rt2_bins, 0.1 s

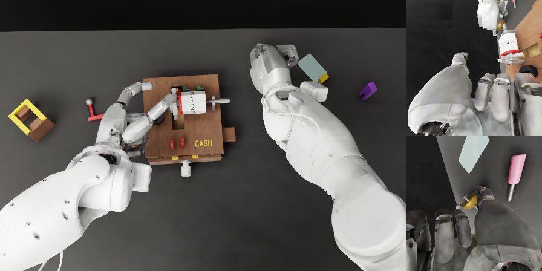R 651 -222 30, 58 -49 -65, -80 -49 -34, 55, tips -55 -60 198, -51 -125 198, -23 -75 100, -5 -78 94, 15 -85 83. L 540 46 178, 44 -87 -21, 55 44 -71, 75, tips -52 57 199, -52 144 198, -17 77 102, 2 78 96, 21 80 84. Camera 260 -6 1026, 23 -3 -97, -11 -99 0

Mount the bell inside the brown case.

0 128 128 128 128 128 128 217 128 128 128 128 128 128 128 128 128 128 128 128 128 128 128 128 128 128 128 128 128 52 128 128 128 128 128 128 128 128 128 128 128 128 128 128 128
